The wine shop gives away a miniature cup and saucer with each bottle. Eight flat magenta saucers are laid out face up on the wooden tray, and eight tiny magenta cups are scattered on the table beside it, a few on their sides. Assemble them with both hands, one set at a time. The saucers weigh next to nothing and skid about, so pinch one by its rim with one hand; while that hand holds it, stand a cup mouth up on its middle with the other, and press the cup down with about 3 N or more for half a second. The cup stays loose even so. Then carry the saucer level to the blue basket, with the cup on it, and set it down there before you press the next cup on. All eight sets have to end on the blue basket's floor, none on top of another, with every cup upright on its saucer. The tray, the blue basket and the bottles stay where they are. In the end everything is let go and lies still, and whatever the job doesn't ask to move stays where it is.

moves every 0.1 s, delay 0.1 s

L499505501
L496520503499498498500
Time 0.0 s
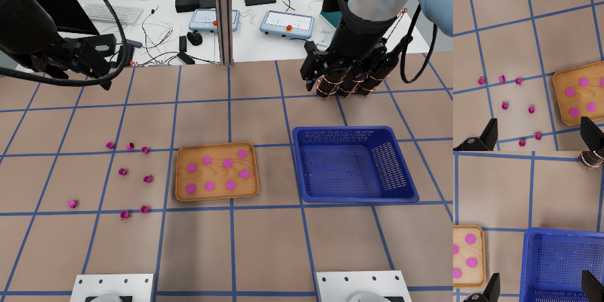C566 R560595330503600503600497509087 L431573317496599514599506485088

L490543506498495496500
L484569508497491493500
L479596506496488490500
L474619501496485488500
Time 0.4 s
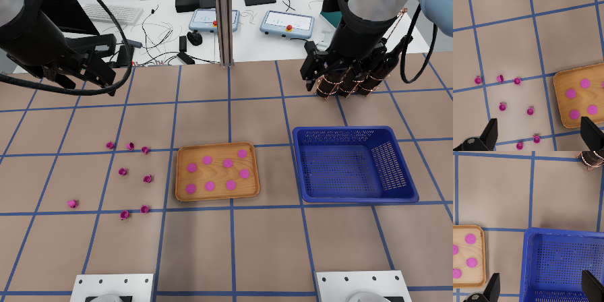C566 R560595330503600503600497509087 L429582318498599513599504488088

L472635491495482486500
L478608489496486488500
L480613479496485487500
L483616469496484487500
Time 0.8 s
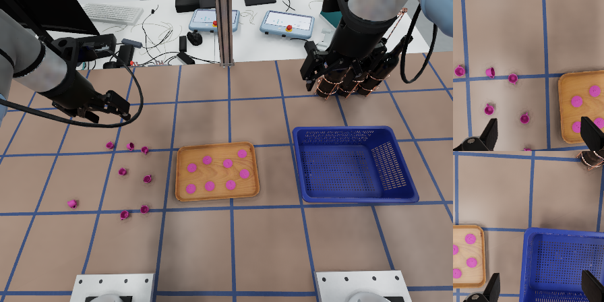C566 R560595330503600503600497509087 L422611318507599510600493501088

L486622458496482485500
L490596463497485488500
L494592456497485488500
L499584453497485488500
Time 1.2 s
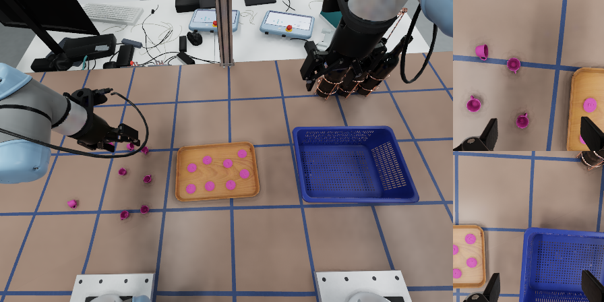C566 R560595330503600503600497509087 L419637310517598508597482514088

L502578450498485489500
L505568453498487490500
L505551462499490492500
L505533474499493495500
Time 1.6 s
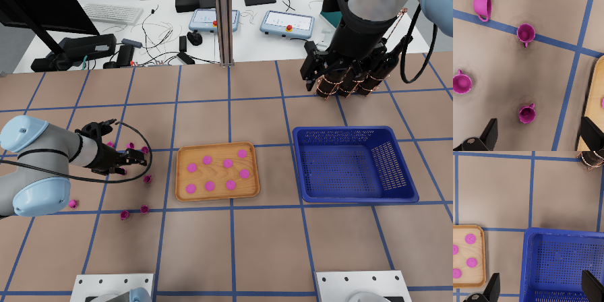C566 R560595330503600503600497509087 L419654300524597509594475525088

L503519484499496497500
L502510492
L501505496
L500502498
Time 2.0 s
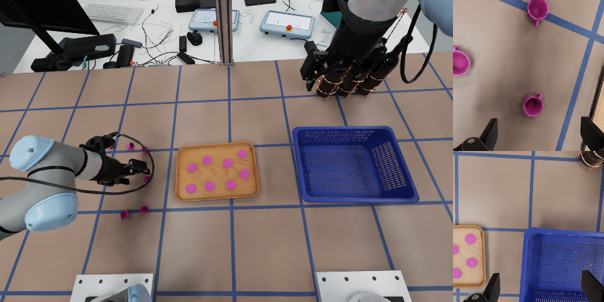C566 R560595330503600503600497509087 L420662294527596509591471530088

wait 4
R497502501500499501500
R490509504500495502500
R479519508500490505500
R464532512500483508500
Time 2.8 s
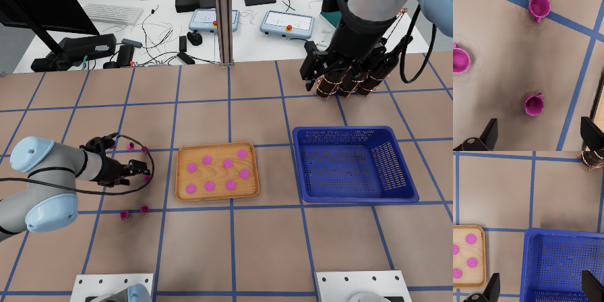C566 R560596331502600503599498510087 L420663293527596509591471531088

R448544515500475511500
R433556516501468514500
R420566515502462517500
R408574512504457520500
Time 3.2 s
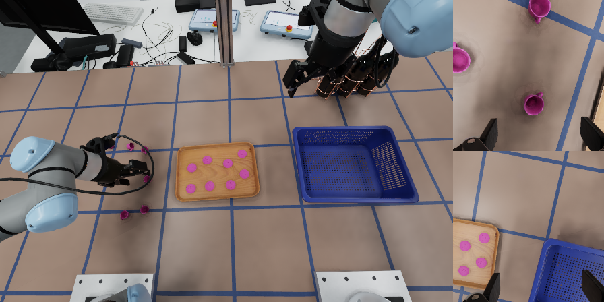C566 R549605334493600503596506528087 L420663293528596509591471531088

R398580506505453522500
R420563503505463518500
R415565496506461519500
R411567490508459521500
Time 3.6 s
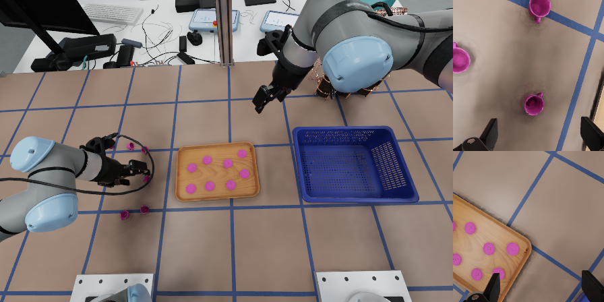C566 R527623337476597500578519560087 L420663293528596509591471531088

R401572481510454524500
R394575472513450526500
R417558475510461521500
R419556469512461522500
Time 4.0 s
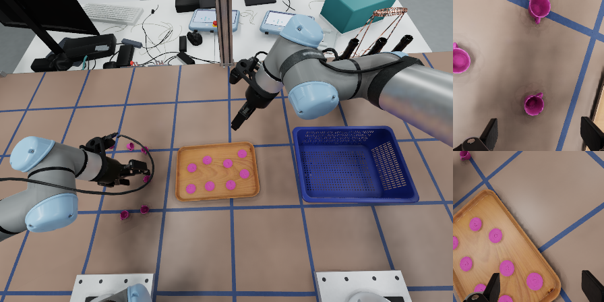C566 R504639333459591495547525585087 L420662293527596509591471531088

R421553463513462522500
R419554455515461524500
R420552449516461525500
R426547446516463525500
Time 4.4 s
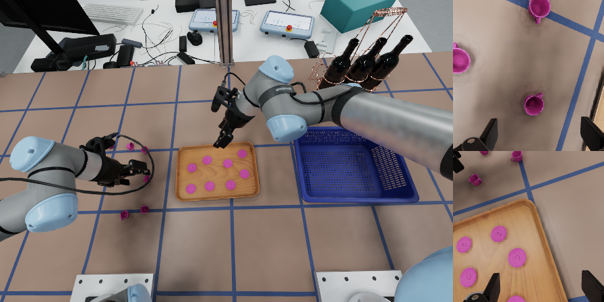C566 R485652325445583489513521597087 L420662293527596509591471531088

R436541447515467524500
R446534452513471521500
R458526459511477517500
R470519469508484513500
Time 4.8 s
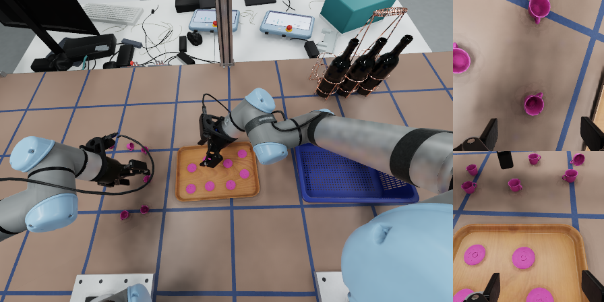C566 R470662314435574482484510598087 L420662293527596509591471531088

R481512479505490508500
R489507488503494505500
R495504493502497502500
R497502496
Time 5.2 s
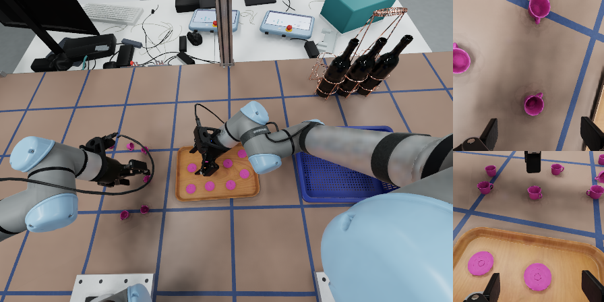C566 R463666307430568478471501596087 L420662293527596509591471531088

R499501498
hold
hold
hold
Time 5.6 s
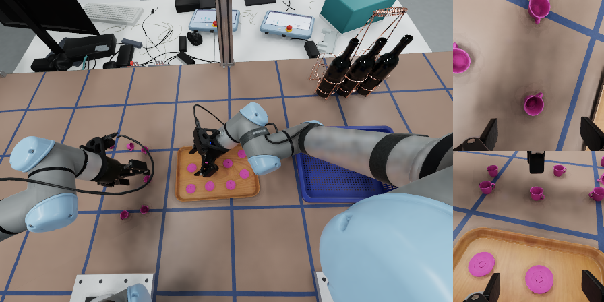C566 R463666307430568478470500595087 L420662293527596509591471531088

hold
R500500500499500500460 L501506501500499500460
R500500500499500500460 L502512502500498500460
R500500500499500500460 L503518502500497500460
L504520502500497499490
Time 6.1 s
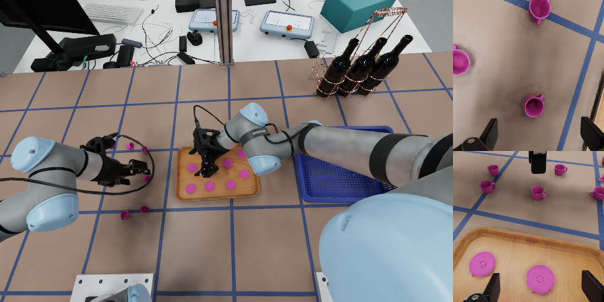C566 R463667306430568477470501595084 L420663294527596510591471531083

R500499501500500501463 L503516501500498499460
R500499501500500501478 L502511500500498499474
R500500501501500500492 L503513500500499500488
L504516501500499500491
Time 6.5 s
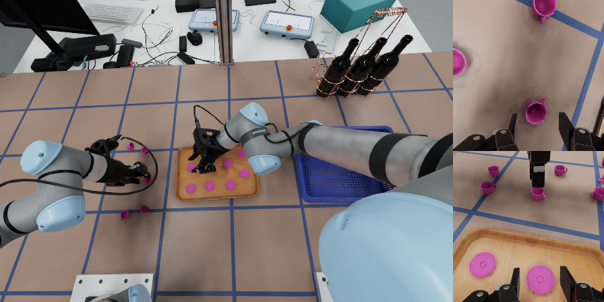C566 R463666306430567477470501595046 L420667294527596510590471533045

L506520501
L505517501
L504513500
L503509500
